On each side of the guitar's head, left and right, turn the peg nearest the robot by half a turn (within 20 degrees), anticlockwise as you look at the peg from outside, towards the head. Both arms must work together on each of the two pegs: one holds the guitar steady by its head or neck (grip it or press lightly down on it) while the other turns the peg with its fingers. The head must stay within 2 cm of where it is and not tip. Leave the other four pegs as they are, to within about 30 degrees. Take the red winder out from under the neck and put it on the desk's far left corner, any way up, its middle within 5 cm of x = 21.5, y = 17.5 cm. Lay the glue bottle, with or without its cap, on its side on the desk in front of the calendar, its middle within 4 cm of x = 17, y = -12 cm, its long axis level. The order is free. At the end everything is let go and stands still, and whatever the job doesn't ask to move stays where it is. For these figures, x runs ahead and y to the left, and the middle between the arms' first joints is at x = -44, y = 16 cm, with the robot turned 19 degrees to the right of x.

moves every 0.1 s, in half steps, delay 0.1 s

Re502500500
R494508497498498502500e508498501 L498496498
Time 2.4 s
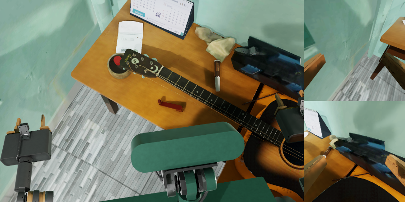C573 R606725325485537592599502515072e632725187 L396748311486537592599500515072e419734169

R492508499498494502500e520496503 L498496498
R492508499498492502500e532494505
R492508497498490502500e544490504
R490508497497488504500e553486508
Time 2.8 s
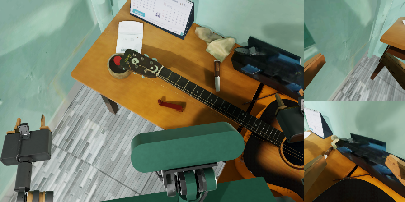C573 R606724325481536591598503519072e637724188 L396748311486537592599500515072e419734169

R490506497497488504500e561482511
R490506497497486504500e569478514
R491508495495484503500e576472517
R493508491493482503500e584464520
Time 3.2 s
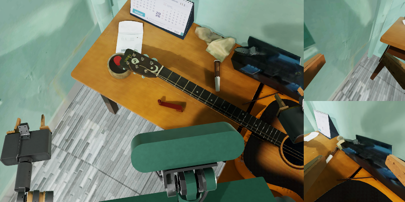C573 R604723325472535589596505528072e650720191 L396748311486537592599500515072e419734169

R493508489493482505500e589456525
R493508489491482505500e591448529
R494508487488480502500e592442537
R496506485485480504500e593430542
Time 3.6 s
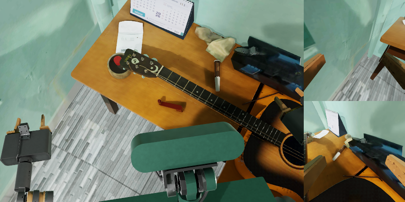C573 R603722323458538583591510541072e669710197 L396748311486537592599500515072e419734169

R498506484485480504500e592418546
R501508482484482502500e588408551
R503508480479482503500e583400556
R503504478477482503500e574390561
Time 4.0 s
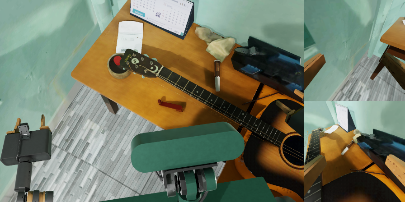C573 R602721320445544572583519552072e688693207 L396748311486537592599500515072e419734169

R505502479476486501500e565382568
R505502479474488498500e554374572
R507500479472488498500e542368577
R509498481470492498500e527362579
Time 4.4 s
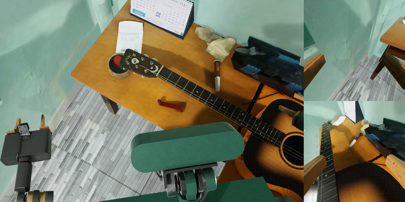C573 R602720316438554557577530557072e701668221 L396748311486537592599500515072e419734169

R510496483470494496500e513358581
R508494485471496494500e496358582
R508492489471500494500e480358582
R511490492471502492500e465364576
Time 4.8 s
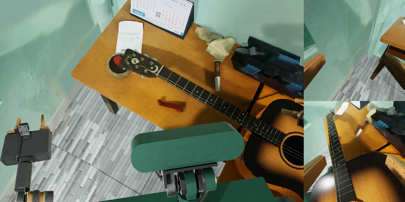C573 R602717312436565541575541552072e702638239 L396748311486537592599500515072e419734169

R505492491471506492500e450366580
R503490496473508488500e432368577
R502492498474508486500e419374573
R498492500476512486500e405382569
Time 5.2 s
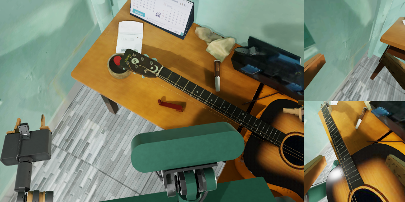C573 R602714311440574530578546541072e693612252 L396748311486537592599500515072e419734169

R498496498476514484500e387384567
R493492505482514485500e378398561
R489492507484516488500e365404555
R491496509486516486500e362420545
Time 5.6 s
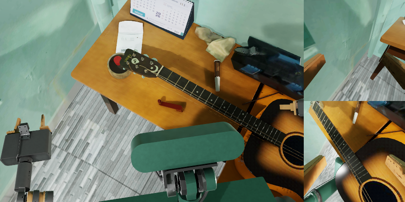C573 R598711311450584522586544525072e669588266 L396748311486537592599500515072e419734169

R488498510488518486500e364436535
R490500513492516485500e363448527
R486500514494516485500e364460521
R486502514496518485500e365470513
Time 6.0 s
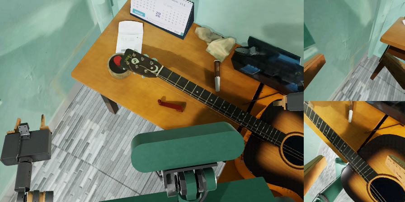C573 R594710312460589520592538511072e640574273 L396748311486537592599500515072e419734169

R484504516500516488500e370480508
R484504516502514488500e374490502
R486504514502514488500e380496495
R486506514503514490500e388504492
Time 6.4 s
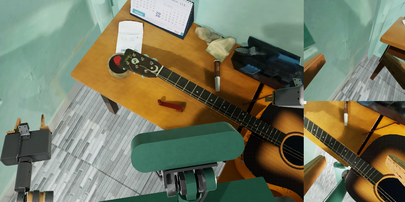C573 R590710314470593523595531500072e613570274 L396748311486537592599500515072e419734169

R486506514505512493500e396510489
R486506512505510493500e405512486
R488504512505510493500e415514484
R488504512505508493500e426516483
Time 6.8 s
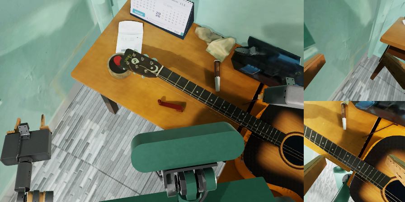C573 R586712316477593528596526493072e592572272 L396748311486537592599500515072e419734169

R488504512505506495500e434518484
R490504511505506497500e445518486
R494502511505506497500e455516488
R497502510505504497500e465512491
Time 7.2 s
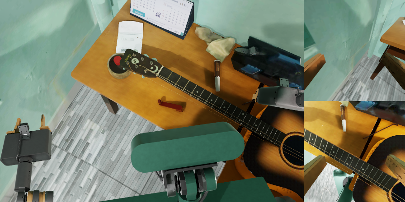C573 R583713316481593531597523490072e579575268 L396748311486537592599500515072e419734169

R497502510e477510495
R501500508e488506498
R503498508e496502499
R503498508
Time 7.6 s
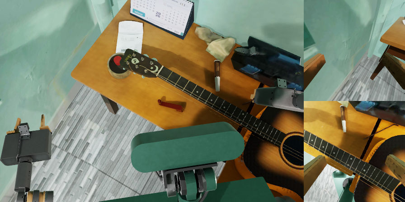C573 R582713316482593532597522489072e574577267 L396748311486537592599500515072e419734169

R503498507
R503498507
R501498506
hold
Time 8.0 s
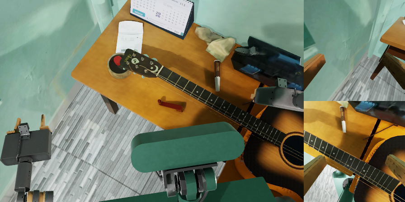C573 R582713317483593532597522489072e574577267 L396748311486537592599500515072e419734169

hold
hold
hold
R493508507502504498474 L516500502500508500485
R486514516503506496474 L532502505498516500485
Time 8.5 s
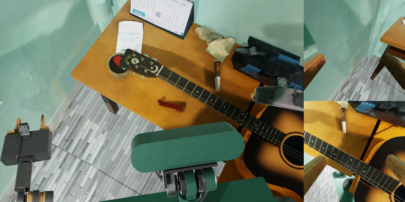C573 R582713318483593533597522488068e573578267 L396748311487537592599500514069e417734169

R472524528501506492482 L555504510498530502492
R462532539501508490493 L577504515498540502500
R451542550502508488500 L593504515497548504500
R443548557502510484500 L603504517497554504500
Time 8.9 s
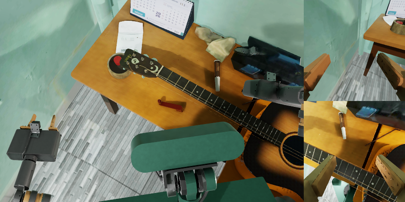C573 R576719325491593536597516482047e564584268 L410749313509538592600500490059e399732171

R437552558502512484500 L609504516495556503500
R435552559504512486500 L611502516495556503500
R443556557504510488500 L613500514497554504500
R452558554502508488500 L612498510499552504500
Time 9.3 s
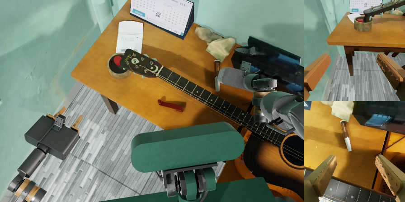C573 R565729338506592538596505473046e556595275 L434750316544541580587500451059e370726188

R467560546501508492500 L615494504499546504500
R479562537501506496500 L613492502497540504500
R494556529 L615492504498534502500
R501550520 L612492508500530500500
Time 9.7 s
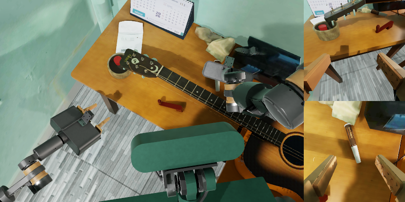C573 R559741348513591539595500468046e553607284 L459750316567544560567500426059e360721214

R506540515 L607496511502522500500
R506534513 L596502518502514500500e571538553
R505524509 L584506520500506500500e583548528
R503516507 L572508520
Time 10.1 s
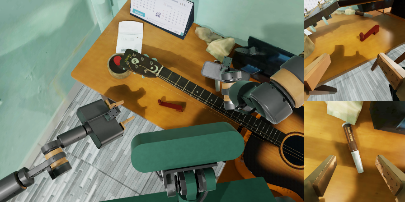C573 R560749351513591539595500468046e551615288 L478750318574544551556501417059e367724229

R501508504 L558508516
L546508515
L533506511e551524493
L523502507e546524486
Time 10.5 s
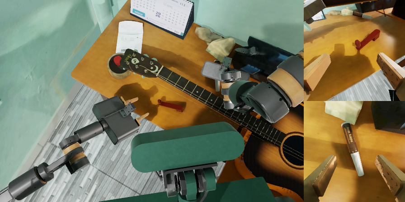C573 R560751352513591539595500468046e551617289 L490753322574544550556500417059e380731233

L512500502
hold
hold
hold
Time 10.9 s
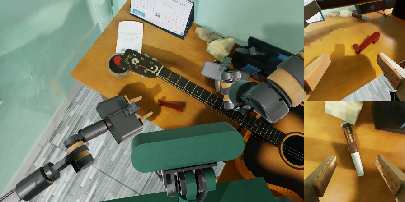C573 R560751352513591539595500468046e551617289 L493753323574544550556501417059e386734231

R499516504 L512512504500500500475
R499532510 L523524507500498500475
R500548514498500498500 L538530516500496498484e562522489
R501558518 L549536523500496498494e576522493
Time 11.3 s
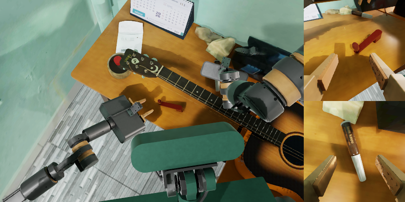C573 R560755353513591539595500468046e550621291 L496756324574544551556500417038e390735231

R502552516 L547528525
R506542515 L537520523
R505530511 L526512518
R503520507 L516508512e530504500
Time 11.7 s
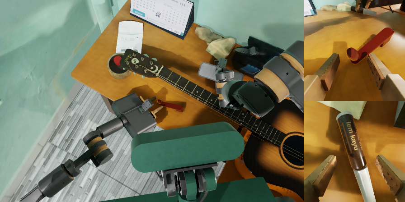C573 R560765357514591538595499468046e550630295 L505763328573544552558499418035e401738232

R501510504 L509504505e523504495
L504500501
hold
hold
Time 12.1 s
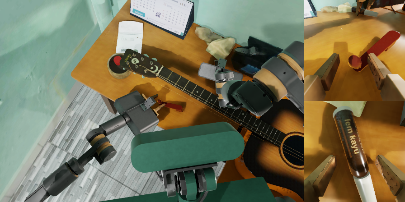C573 R560767358514591538595499468046e551632296 L506763330573543552558501418035e405738232

hold
R502500500500498502495 L502500500500500500495
R504500503498498502495 L502498500500500500495
R504498503500500500491 L502498500500500500491
R500500500500500502491 L500500500500500500491
R500500500500498500491 L500500500500500500491
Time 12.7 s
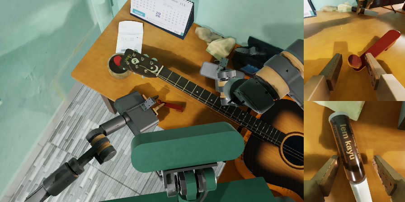C573 R561767358513592538595500468037e552632297 L506763330573544552558501418026e405738232

R500500500500500500491 L500500500500500500491
R500500500500500500491 L502500500500500500491
R500500500500500500491 L500500500500500500492
R500500498500500500491 L500500500500500500493
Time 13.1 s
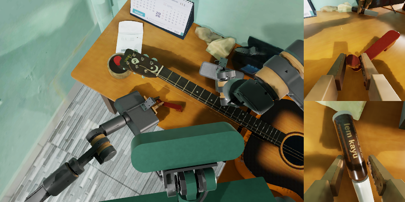C573 R561767358513592538595500468025e552632296 L506763330573544552558501418016e405738232

R500500500500500500491 L500500500500500500493
R500500500500500500491 L500500500500500500495
R500500500500500500495 L500500500500500500506
R500500500500500500495
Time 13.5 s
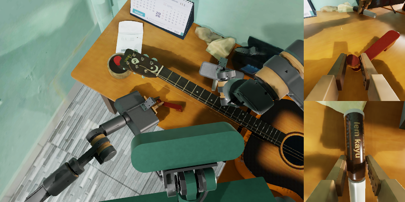C573 R561767358513592538595500468020e552632296 L506763330573544552558501418016e405738232

R500500500500500500495
R499490496500500500506 L494486499
R497480492 L488470496
R489474490501492510500 L459466490500502500500
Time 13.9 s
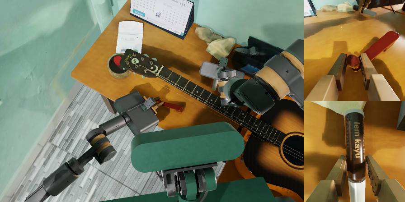C573 R561765358513591538595500468020e551631296 L506762330573544552558500418016e403738232

R483474492501484518500 L429470486500504500500
R482472495501478522500 L403476500e409476499
R476474497500474526500 L391480517500502502500e402464508
R464480513502474529500 L390484535
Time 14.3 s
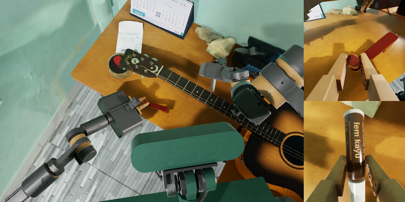C573 R556760356493592538597515481020e549628292 L490756328575544550556499417015e389734232

R448486527502472531500 L392486551
R436494541502476529500 L395486560
R432500551501480524500 L396488564
R428504552502484516500 L396488564
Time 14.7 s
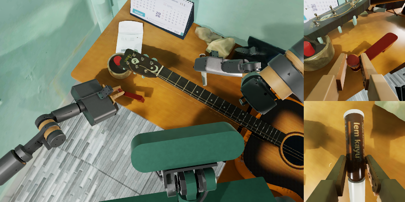C573 R546758361469588536594534498020e552630296 L471752337575544550556499417015e370723239

R430504555503490510500 L396488564502502502500
R428502552502496502500 L398488566e481466521
R430502553503500496500 L399486568e511504506
R432500549503502492500 L418498563
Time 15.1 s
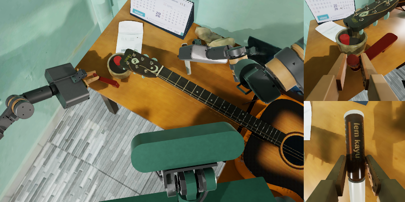C573 R528758373460585534591540506020e557636302 L447750352575545549554501416015e359708248

R437502544503504490500 L426508562
R444502540503504490500 L450524555
R451504535503504490500 L469538548e556524530
R459510531503502490500 L490540529e554530518
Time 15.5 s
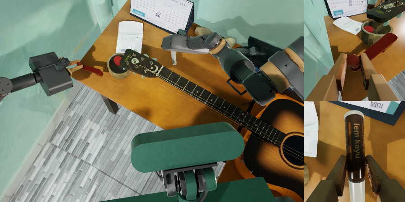C573 R517759383468587537594534503020e557643303 L433754363575545549555501416015e365710252

R466516525501502492500 L500540512
R484522516 L502532502
R495526507 L500522500
R501522504 L500510500
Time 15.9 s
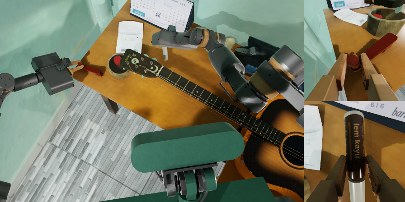C573 R510762387472588539595530502020e556653303 L432762366575544549555500416015e372714255

R502516502 Le514510498
R500508500 Le512510498
hold
hold
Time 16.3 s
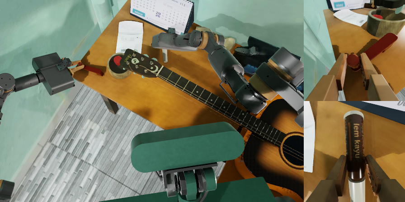C573 R510765387472588538596529502020e557656303 L432762366575544550555500417015e374715255

hold
R502498500500500500514 L500500500500500500539
R502498500500500500508 L498500500500500500539
R503486494 L489488494500500500530
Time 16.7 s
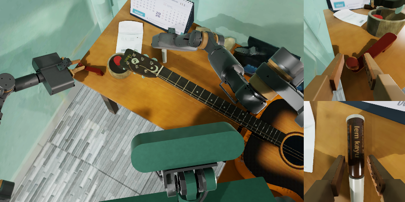C573 R511765387472588538596529502028e557655303 L433762366575544549555500416029e374715254

R508474489 L480478487500500500519
R515450478 L465460473502500500508
R521432469 L455444461504500503500e459504450
R510420459487510504500 L501450452522500515500e473524423
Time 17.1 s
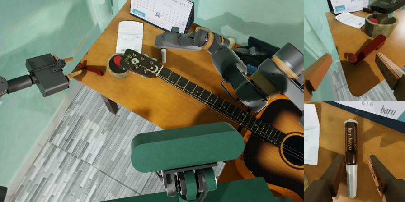C573 R514758385472588538596529502028e555646301 L428756362575544550555501416054e369715249

R501418452473518508500 L554460447541500526500
R486440460466522511500 L585474439544502529500
R476462470464526513500 L593480445545502527500
R475480474464524511500 L599482445545502527500
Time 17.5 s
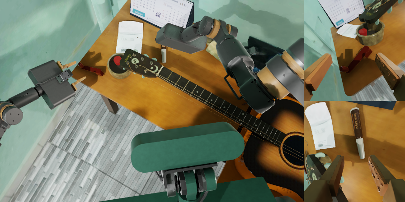C573 R512744374470593523592534481028e553633298 L437747353566541563552536422054e368722233

R479486481468522510500 L600480450545502527500
R480492483473518508500 L600484452543502524500
R482492485475516507500 L602486454545502525500
R486494488481514507500 L603492456545500527500
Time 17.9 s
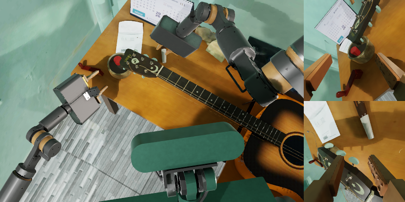C573 R507741369466594505585533459028e557637302 L458743343560531574538570440054e387736218

R489496490485510506500 L603496458543500526500
R493496493487506504500 L606502463543502524500
R494498497493504503500 L606508467545502527500
L609514473543500526500
